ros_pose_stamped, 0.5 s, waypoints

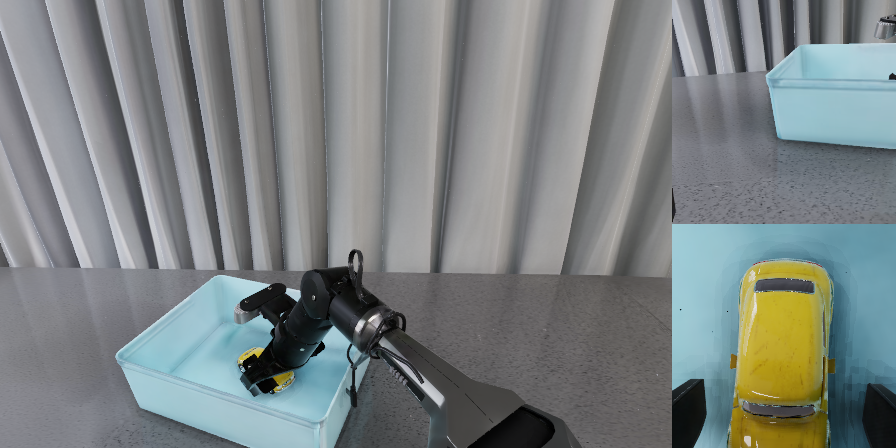R 488 77 21, 29 42 -86, 78 -62 -4, 76. L 177 280 124, 99 -9 -8, -9 -99 -4, 99. Camera 7 -24 477, 92 0 -39, 0 -100 -1
right_pose: {position: {x: 0.4877, y: 0.0771, z: 0.0210}, orientation: {x: -0.872, y: -0.413, z: -0.226, w: 0.131}}
right_gripper: {position: 0.0761}
left_pose: {position: {x: 0.1767, y: 0.2804, z: 0.1242}, orientation: {x: 0.732, y: -0.047, z: 0.680, w: 0.018}}
left_gripper: {position: 0.0990}

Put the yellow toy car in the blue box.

right_pose: {position: {x: 0.4879, y: 0.0788, z: 0.1358}, orientation: {x: -0.843, y: -0.399, z: -0.320, w: 0.163}}
right_gripper: {position: 0.0764}
